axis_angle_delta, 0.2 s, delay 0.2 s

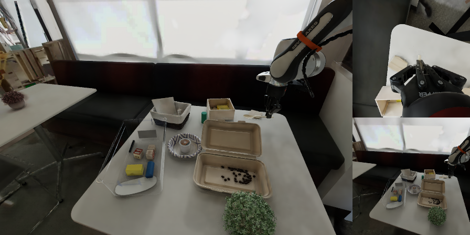R 430 -390 52, 0 1 -100, -59 81 1, 9. Camera 335 399 518, 56 -62 -56, -77 -63 -7

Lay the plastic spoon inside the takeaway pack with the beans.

position: -1.3 7.5 8.6; rotation: -0.22 -0.24 -0.95 2.7; gripper: 0.0
